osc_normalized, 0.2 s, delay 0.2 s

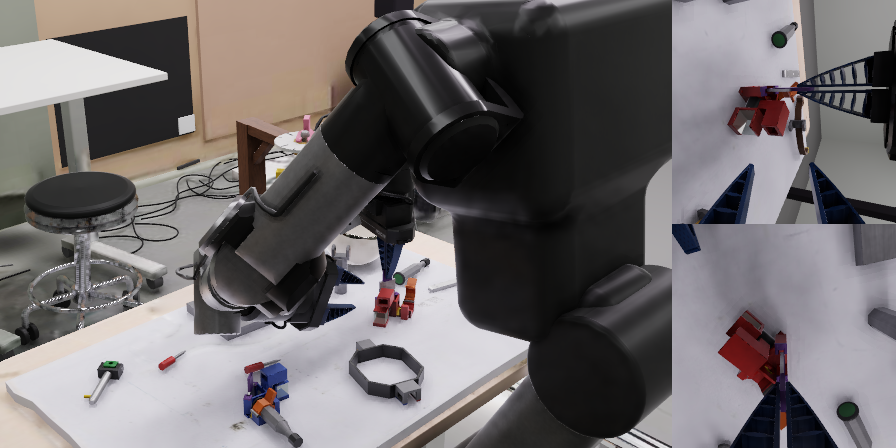R 370 -176 77, 0 -1 -100, 96 -29 0, 4. L 344 -63 83, -3 -93 -36, -11 -35 93, 39. Camera -554 884 768, 65 -65 -40, -71 -70 0

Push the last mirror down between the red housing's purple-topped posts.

[-0.002, 0.003, -0.013, 0.000, 0.000, 0.000, 1.00, 0.000, 0.000, 0.000, 0.000, 0.000, 0.000, 0.24]
